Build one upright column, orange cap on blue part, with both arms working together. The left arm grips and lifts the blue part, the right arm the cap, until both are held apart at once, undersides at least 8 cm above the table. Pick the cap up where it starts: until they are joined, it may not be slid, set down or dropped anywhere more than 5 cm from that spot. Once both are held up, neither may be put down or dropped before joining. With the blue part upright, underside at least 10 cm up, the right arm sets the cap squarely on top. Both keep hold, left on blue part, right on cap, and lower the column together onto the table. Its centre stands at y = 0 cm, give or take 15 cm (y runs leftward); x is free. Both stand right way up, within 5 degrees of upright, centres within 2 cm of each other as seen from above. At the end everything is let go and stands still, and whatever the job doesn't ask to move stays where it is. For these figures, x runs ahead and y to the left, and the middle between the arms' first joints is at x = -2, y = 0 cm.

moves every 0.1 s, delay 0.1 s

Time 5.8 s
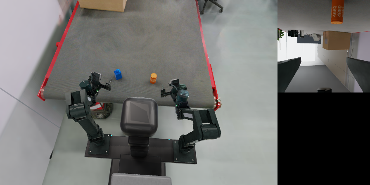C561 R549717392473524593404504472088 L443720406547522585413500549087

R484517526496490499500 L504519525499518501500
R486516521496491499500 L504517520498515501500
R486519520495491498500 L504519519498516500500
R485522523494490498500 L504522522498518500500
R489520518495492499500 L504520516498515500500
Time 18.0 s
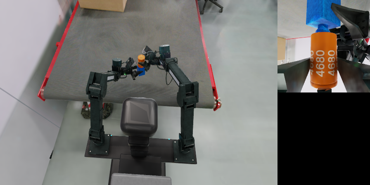C561 R501700424417541537459499409047 L505721423591525532466503594044

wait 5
R501512500 L500510500
R500523500 L501521500
R500534500 L500532500
R500539501 L499537500
R499535501 L499533501
R499531501 L499529501
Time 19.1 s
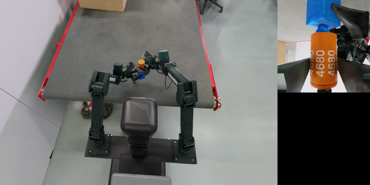C561 R502714424417542537458498409047 L505736422591525531467504594044

R500527502 L499525501
R500524501 L499523501
R500521501 L499519500
R500516501 L499514500
R500513502 L499511501
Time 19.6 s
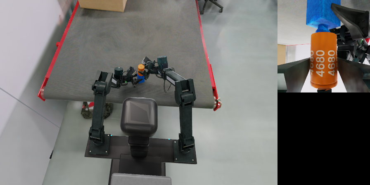C561 R501724424417542537458498409047 L505746422591525532466503594044

R500511502 L499509501
R500510502 L499508501
R501510502 L499508501
R501510502 L499508500
R501510501 L500508500
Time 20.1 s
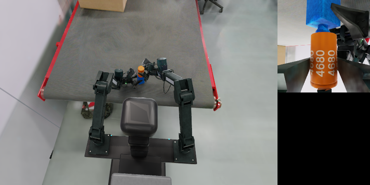C561 R501728424417541537458498409047 L505750422591525532466503594044

R501507501 L500505500
R501504502 L499503500
R501504502 L500502500
R501504501 L500502500
R501504501
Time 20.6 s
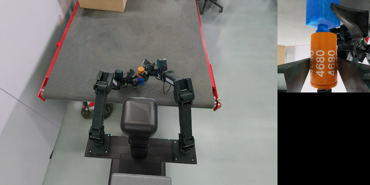C561 R501729423416541537459498409047 L505751422592524532466502594044

R500504501 L500502500
R500503501
R501503502
R501503501
R501503501
R501503502
R501503501500501499540 L500501500500500500540
R501503501500501499540 L500501500500500500540
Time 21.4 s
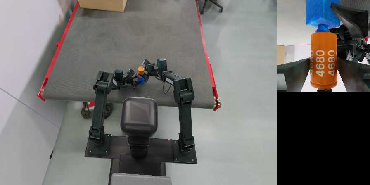C561 R501730424417541537459498409051 L505751423592524532467502594048

R500501500500500499536 L499502500499500500538
R496491498502498502516 L499504498498500500518
R496489499502498502500 L499504498
R497490500502498502500 L499502499
R498492499 L499502499
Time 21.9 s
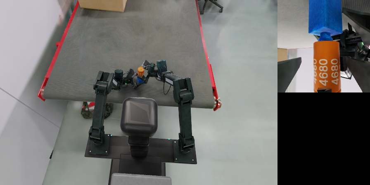C561 R502732424418543538457498410086 L505751423592524532467501594086

R498495500
R505494498 L494499497
R510493495 L488497495
R519489492 L481491493
R522489491 L478486493
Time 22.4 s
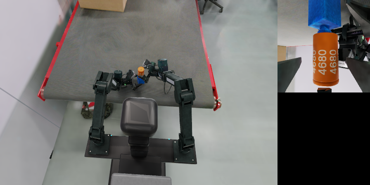C561 R504728423417542538458499409086 L502751421592524531467504594086

R517493493 L484488495
R513494493 L487490496
R511495492 L491490494
R511494493 L490490495
R510495495 L491491497
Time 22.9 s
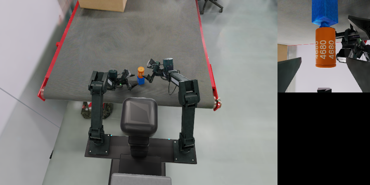C561 R511723420417541538458499409086 L495747419592524532466504594086

R507498496 L492492498
R509496495 L492491496
R510494494 L490489496
R508496495 L493491498
R504500497 L498494499
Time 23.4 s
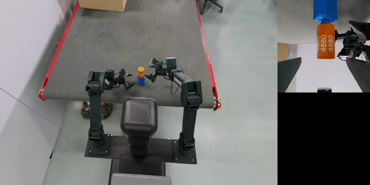C561 R514720418417541538458499409086 L490744418592524532466503594086

R501503498 L501497499
R501503498 L501497499
R501503498 L501497500
R501503499 L501496500
R500502499 L501497500
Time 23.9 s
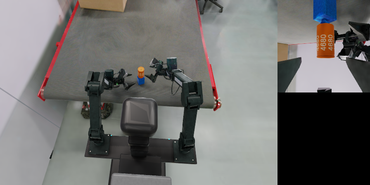C561 R515720418417542538458499409086 L489744417592524532466503594086

L501498500
hold
hold
hold
hold
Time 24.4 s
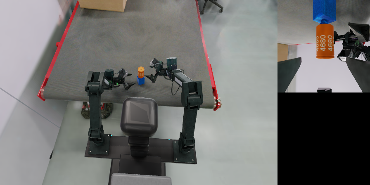C561 R515720418417542538458498409086 L490744417592524532467503594086

hold
hold
hold
hold
hold
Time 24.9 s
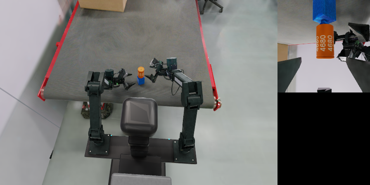C561 R515720418417542538458498409086 L490744417592524532467503594086

hold
hold
hold
hold
hold
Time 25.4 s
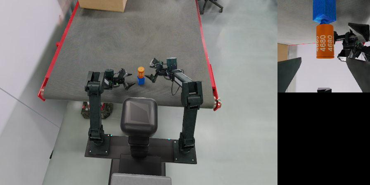C561 R515720418417542538458498409086 L490744417592524532467503594086

done
